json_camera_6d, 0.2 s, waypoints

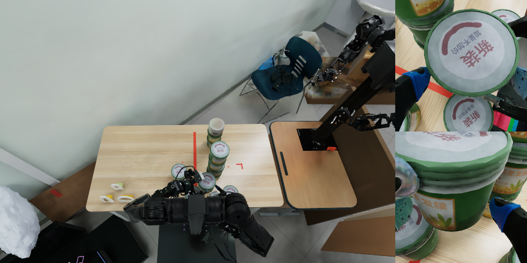R 60 320 1166, -35 -64 68, 93 -30 20, 82. L 26 280 1133, 69 5 73, 43 77 -47, 89. Camera 1322, 2 -51 -86
{"right": {"position": [0.060, 0.320, 1.166], "rotation": [-0.077, -0.707, -0.703, 0.935, -0.296, 0.196], "gripper": 0.082}, "left": {"position": [0.026, 0.280, 1.133], "rotation": [0.585, -0.634, -0.505, 0.434, 0.771, -0.466], "gripper": 0.089}}

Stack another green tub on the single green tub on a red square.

{"right": {"position": [0.003, 0.289, 1.182], "rotation": [-0.111, -0.693, -0.712, 0.871, -0.413, 0.266], "gripper": 0.061}, "left": {"position": [-0.032, 0.256, 1.147], "rotation": [0.543, -0.699, -0.465, 0.564, 0.714, -0.415], "gripper": 0.066}}
